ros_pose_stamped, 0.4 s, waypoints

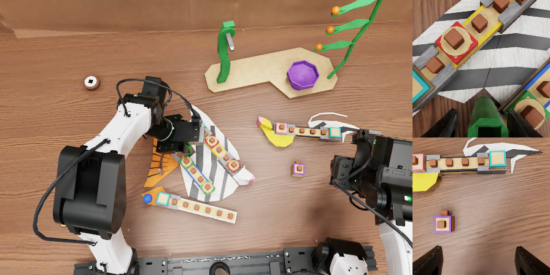R 212 -295 176, 48 -9 -87, -19 -98 0, 57. L 328 88 65, -8 -48 -87, -99 15 0, 40. Camera 44 46 888, 34 -2 -94, -6 -100 0
right_pose: {position: {x: 0.2117, y: -0.2950, z: 0.1760}, orientation: {x: 0.963, y: -0.090, z: 0.252, w: 0.023}}
right_gripper: {position: 0.0575}
left_pose: {position: {x: 0.3276, y: 0.0876, z: 0.0651}, orientation: {x: 0.632, y: -0.732, z: 0.164, w: 0.194}}
left_gripper: {position: 0.0400}

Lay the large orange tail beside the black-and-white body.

right_pose: {position: {x: 0.2116, y: -0.2950, z: 0.1758}, orientation: {x: 0.963, y: -0.090, z: 0.252, w: 0.023}}
right_gripper: {position: 0.0571}
left_pose: {position: {x: 0.3317, y: 0.0853, z: 0.0667}, orientation: {x: 0.632, y: -0.732, z: 0.167, w: 0.193}}
left_gripper: {position: 0.0397}
